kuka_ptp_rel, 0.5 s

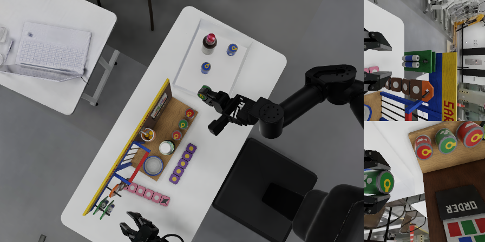R joints -37 -45 65 -118 9 74 9, 536 -220 148, 78 -7 -62, 59 -25 77, 45. L joints -4 51 -9 -111 64 34 26, 563 341 225, 89 -3 -45, -3 -100 1, 40. Camera 523 4 1151, 4 -8 -100, -88 -48 0

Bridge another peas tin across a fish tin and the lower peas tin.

R: PTP_REL {A1 22.60, A2 22.62, A3 -24.61, A4 5.36, A5 -3.50, A6 -14.03, A7 -24.88}
R: GRIP(24.4)
L: GRIP(41.0)
